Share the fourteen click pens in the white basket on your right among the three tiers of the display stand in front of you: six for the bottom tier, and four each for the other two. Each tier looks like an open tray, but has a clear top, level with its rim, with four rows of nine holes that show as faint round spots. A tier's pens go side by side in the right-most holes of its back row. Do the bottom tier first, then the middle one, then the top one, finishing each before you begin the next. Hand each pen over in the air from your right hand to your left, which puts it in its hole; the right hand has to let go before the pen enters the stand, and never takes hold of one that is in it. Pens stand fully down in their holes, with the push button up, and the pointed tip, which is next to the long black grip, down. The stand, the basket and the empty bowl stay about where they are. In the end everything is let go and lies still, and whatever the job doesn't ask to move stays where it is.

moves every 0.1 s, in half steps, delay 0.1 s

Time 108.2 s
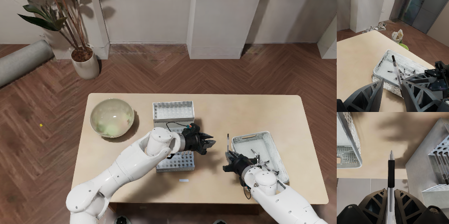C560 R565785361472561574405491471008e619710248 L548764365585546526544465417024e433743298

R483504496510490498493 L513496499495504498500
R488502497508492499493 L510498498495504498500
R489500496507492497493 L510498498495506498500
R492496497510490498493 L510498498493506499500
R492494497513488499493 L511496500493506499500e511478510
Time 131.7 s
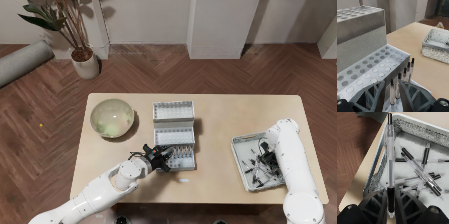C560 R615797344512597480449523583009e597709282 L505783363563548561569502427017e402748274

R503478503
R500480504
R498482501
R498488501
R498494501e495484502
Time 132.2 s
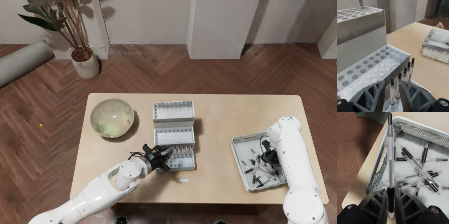C560 R615793344512597481449523583009e597705282 L505782363563548561569502427017e402748274

Re495486502
R503494501
R498498501
hold
hold
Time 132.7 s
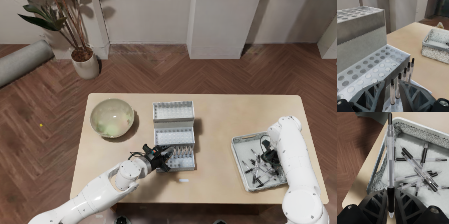C560 R615792344512597481449523583009e596704282 L505782363563548561569502427017e402748274

hold
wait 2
R489498505508512508492 L523488497496498495507
R479496507515524513492 L544474491493496488507
R477494508515524513492 L565462489492498486505
R475494509512520512492 L568466490493498490500
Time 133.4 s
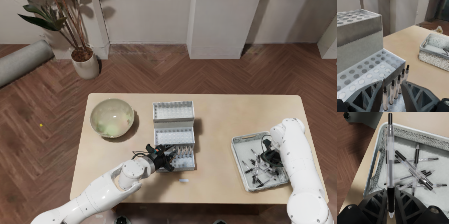C560 R612792345505599486457515589009e599703280 L510779362564548560570496429023e405750276

R477494508511516510492 L563466494496498491500
R474494509512518512492e511484484 L564468496493498490500
R468492512512522517492e512484482 L567468499491496489500
R482492508508516509492 L552476499493498490500e546524515
R474494509509518511492 L548480501493498490500e544524511
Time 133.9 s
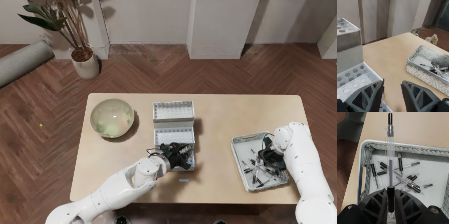C560 R605791347493600496473502596009e602700275 L525772361566546559571485431024e416755282

R457494512510524518492 L552484503491494489500
R452492515511526521492 L557482501489496485500
R453494516511526521492 L551484502489496485500
R452494515510526522492 L540488506488494488500
R452494515510526522492 L538490503487496486500
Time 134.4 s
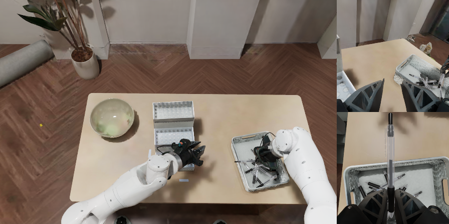C560 R595790351478597509496490599009e606700270 L537768361569544557571472436024e427759285

R452494515508526523492 L532492503489496485500
R452494515506526524492 L528494503488496488500
R452496515506524524492 L524496505488496488500
R451496513504524524492 L522494506487494486500
R453496512504524524492 L519498503487494486500
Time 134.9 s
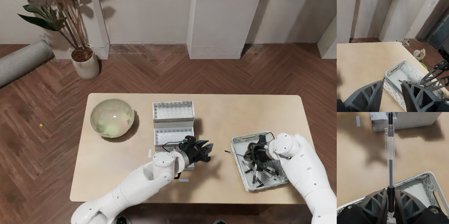C560 R583788356462590523522485596009e610703266 L545765362572541555569457442024e434761286

R455496511504522524492 L518498501488496488500
R471498504501512517492 L510502502492498492500
R477498503500512515492 L508500503492498492500
R474494509502516519492 L510500502490496491500
R477496503501514517492 L510500502492496492500e519512494
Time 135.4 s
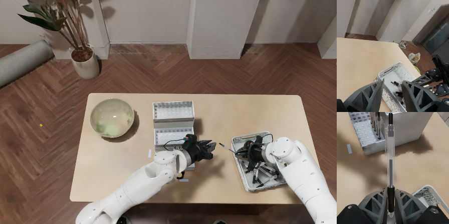C560 R574786359451581532540488591009e612705263 L548765362575540554566446448024e438763285

R483496501500512515492 L512500501492498492500
R484494503501512517492 L511502500492498492500
R485494505501512517492 L509500500492498492500
R490498502499508513492 L507502501493498494500
R492494501499508513492 L508500503493498494500
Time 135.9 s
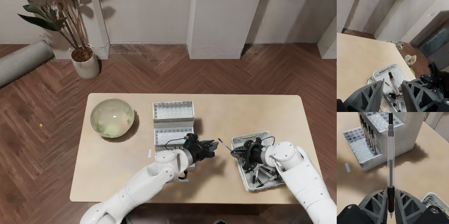C560 R570785360444573539551494586009e614708260 L550764362576538552563439453024e441765284

R493488503499512518492 L510500502492498492500
R495486502500514520492e511522480 L510500502492496492500
R497494499500508511492e507518486 L507502501494498496500
R498504496 L504502500
R499504498
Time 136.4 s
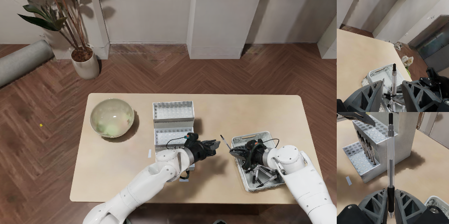C560 R568782360439566543558501581009e616711257 L552764362577537551561433457024e443766284

hold
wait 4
L516506511
L534510522
L540512522
L536512521
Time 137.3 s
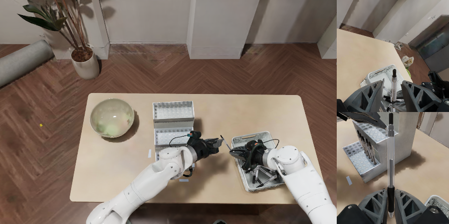C560 R568783360439566543559501581009e616711257 L556765365577537552561433457024e446765285

L527512517
L520510511
L511504504502500499476
L502500499502500499476
L499502498500500500488
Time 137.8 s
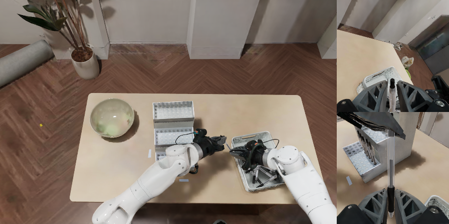C560 R568783360439566543559501581009e616711257 L561767369577537552561433457011e451763287

L499502498500500500491
R500500500500500500514 L499502498500500500491
R501498497500500500513 L499502498500500500491
R509488492500500500510
R519480487
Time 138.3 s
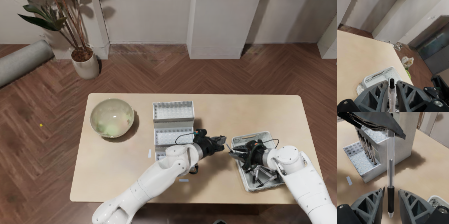C560 R568782360439566543558501581020e616711257 L561767368577537552561433457010e450763287

R544482481500494489500 L478506499504500505491
R563488474500488480500 L454510499510502507491
R558490483501490482500 L456512500508502508491
R557504486502490484500 L450514496506502508491
R563518483501488482500 L440512493508502509491
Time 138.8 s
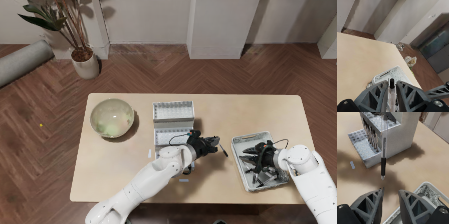C560 R579780355443573538551495586020e617709253 L553769368576537553563438453010e444764286

R571526482499488483500 L429518496508502509491
R545516489500494489500 L455510496504502505491e470510482
R542522490499492487500 L453508497504500505491e470510481
R551530486497486484500 L442510493507502506491
R555534487496488482500 L433514497508502509491
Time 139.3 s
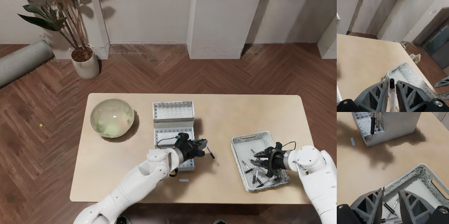C560 R593785351449580532541489591020e617709254 L539772367575539554566445448010e433765282

R554536485495484478500e494512516 L432514495509502511491
R556540484496478476500e492512521 L431512493512504512491
R532528493499488487500 L455508498508502508491
R528526490495488485500 L462508499506502508491
R536530488495480478500 L457508497509504511491
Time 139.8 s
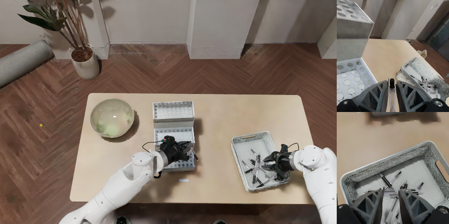C560 R604793348459588524526486596020e615710258 L525775365573541555569455443010e421763277

R536530488492476477500 L449512498512502512491e465494480
R532530488492474477500 L455514498512504512491e470494482
R525526493492474477500 L462512499510504513491
R523524492490474478500 L466508502511504515491
R519520494489474479500 L476506500511504515491
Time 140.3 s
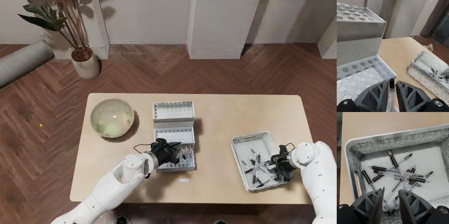C560 R613799345474596511501489599020e611710265 L514777365570543557571469437010e413761274

R516518493489474479500 L477504503510504513491
R511516495489474479535 L482504504512506512491
R511516495487474480535 L483504505513504514491
R509514496486472482522 L485504505511504515491
R509514496486472482505 L486502504510504513491
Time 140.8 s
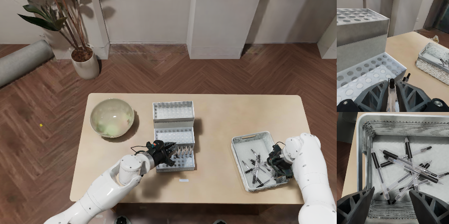C560 R616803344491599497477501597053e606710273 L509779366567546559571484432010e409757274

R505510498493484488500 L491500504506502508491
R505510498491484489500 L493502505506504508491
R510512493487478486500 L492504508509506511491
R504510498492484491500 L491504508508502508491
R503512497489484490500 L493502510506502508491
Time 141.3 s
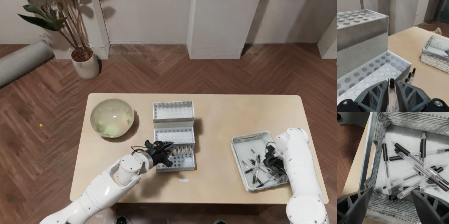C560 R618806344503599487460513591055e600712280 L507780367565547560569495428010e408755274

R508512494485480487500 L494504511507504512491
R501510497490484491500 L496502511506502508491
R502506499496494495500 L496502506
R505502498
R503500497
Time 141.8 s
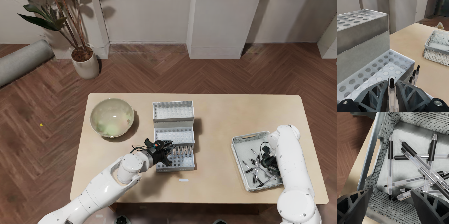C560 R618807343511598481452522585055e596713284 L506781368563549560568502427010e408754275

R504500498
R504500498
R504500498
hold
hold
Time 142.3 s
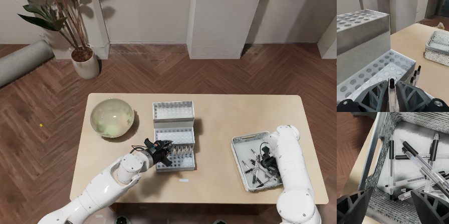C560 R619808343511597481452522585055e596714284 L506781368563549561568502427010e408754276

hold
R504530494500502500465 L501506502
R506558489500502500465 L503512501
R505548487498500501478 L504510498
R503542488498500501495 L505512498
R505548491 L504516498
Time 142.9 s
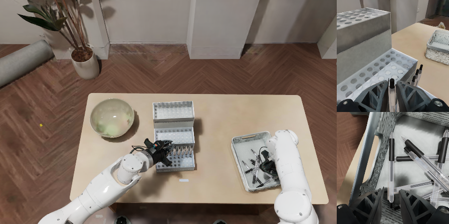C560 R620815341511598481452522585021e595718284 L506782369563548561569503427010e408754276

R503548488 L503522497
R501536488 L503524497
R501526493 L503530497
R502522495 L503534497
R501514497 L501536497
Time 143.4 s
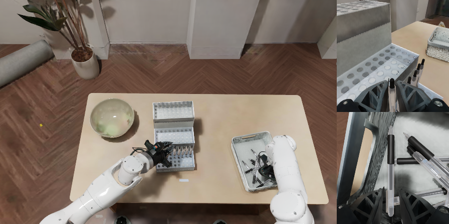C560 R621824339511598481452522585021e594722284 L506787369563548561569503427010e408755275

R499506498 L502536499
R498500501500500500480 L502526499
R498498501500500500480 L503518497
R499482503500500500492 L503510497500500500514
R499466503500500500492 L503508497500500500507
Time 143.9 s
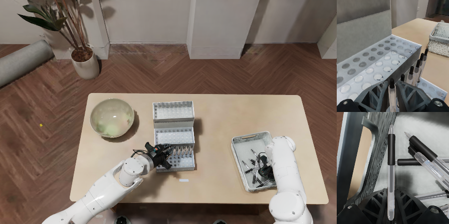C560 R621825339511597480452522585009e594723284 L506793369563548561569503427010e409756274

R499448507500500500492 L496496491
R497438508 L489484485
R497428512 L481474482
R497424512 L480468480
R497436512 L484474483
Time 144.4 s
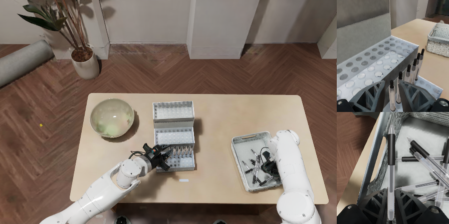C560 R621811339512597479452524584009e597715283 L504790367563548561569503427017e406755273

R496432511 L483468481
R497422508 L480458478
R496438511 L485470487
R497464508 L496490495e499504492
R496482502 Le502510495
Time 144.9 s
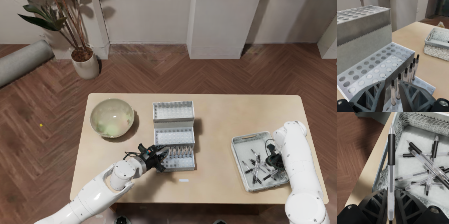C560 R620796341512597480452523585009e598707281 L499782363563548561569503427017e401752270

R497482503e492476501 L505500496
R497482503e491472504 L503500497
R503478503 L503498497
R500486504
R496494502
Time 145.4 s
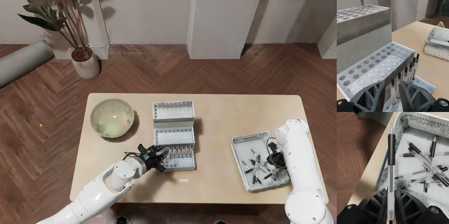C560 R620792341511597480452523585009e598703280 L499782363563548561569503427017e402753269

hold
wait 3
R487496506510488507492 L522486501496504495508
R476492510516474512492 L542472501492506491508
R474486509517472514492 L554456509492506492505
R473486512516476512492 L557454510493506494500
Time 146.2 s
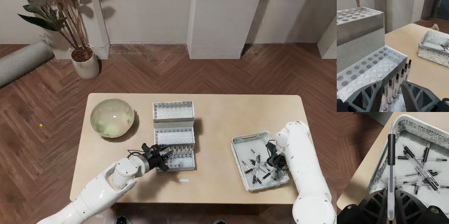C560 R617791343508599488441514580009e601700276 L505780362566549557566497425023e405754272

R474488511513480510492 L552458510497504493500
R471486513515480509492 L551462512497502493500
R463486516517476508492 L558464512493504494500
R466486513515478509492 L553464512496504495500
R459484516517476508492 L554466513495504493500
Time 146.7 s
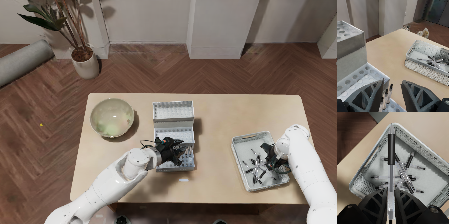C560 R610789346501600502426500567009e607698269 L520771363572548550562488423024e415755281

R450482520521472508492 L558468514490506493500
R442480521524468509492 L558468514490506493500
R443480521523468507492 L552470514492506492500e534474537
R443480521525470507492 L544478511490506491500e525470533
R442482521525470507492 L538482512490506493500
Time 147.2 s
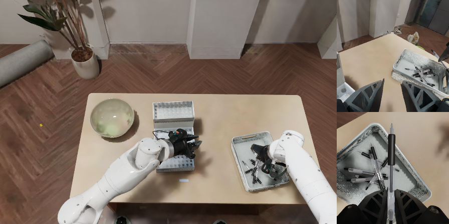C560 R597785351493598520411484544009e612699261 L534764365578547542557477421024e425753289

R443482521526470504492 L533484511490506493500
R443484521525470502492 L531488510490506493500
R443486519525470502492 L526490508489506494500
R444486518526472499492 L523492507489506496500e513470520
R444486518527472497492 L519492509489506496500e509466520
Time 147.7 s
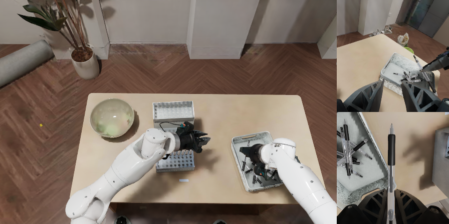C560 R583780357483590540404476513009e615702256 L542760367583546532550465420024e432749294

R442484517527472497492 L513494510491506495500
R442484517527474497492 L512496508490504493500
R444484518527474497492 L512496508489504494500
R466492508514484498492 L507498506493504499500e506476513
R472492506514486498492 L505498507495504498500e501472513
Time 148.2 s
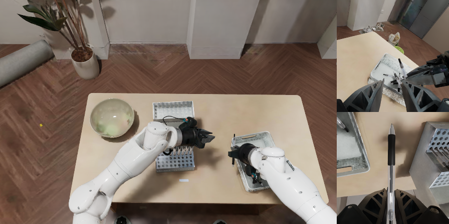C560 R570776362475580555403480485009e616704253 L547759367587543523543455422024e435744298

R468486512522484495492 L503498507495504498500
R469490509518486496492 L502500510493502499500
R475492507515486495492 L507498506493502499500
R481492506517486495492 L506498504495502498500
R482494504514488496492 L506498504495502498500e504478509
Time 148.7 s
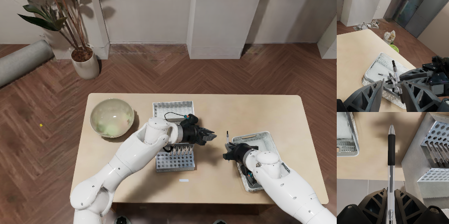C560 R563773365471571565405488470009e617705253 L548758368589542517539449423024e437740300

R487496501512492497492 L504500505495502498500e504474509
R489492500514490496492 L501500508496502500500
R491492500515488494492 L503500507495504498500
R494492501516490493492 L506498504493504499500
R494492501514492496492e506516489 L502500505
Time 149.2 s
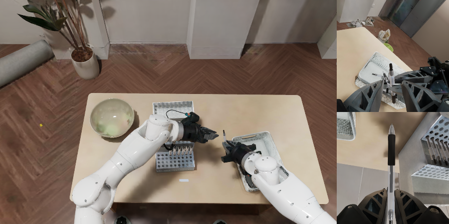C560 R560770367467563571408497460009e618706251 L550758368591541512535444425024e439736301

R497500497506496499492 L502498504
R499504498 Le499488503
Le499488503
L494502507
L494502507
